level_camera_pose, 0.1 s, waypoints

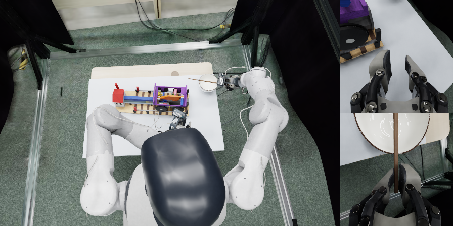R 324 1164 596, -46 83 31, 19 -25 95, 6. L 103 1147 356, 56 49 67, 83 -25 -50, 24. Camera 1235, 0 94 34, 100 0 0
R581791399454583531519475595006 L526787339556549567583475450024

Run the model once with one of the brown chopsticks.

R584782391455583531518474595000 L526787339556549567583474450024
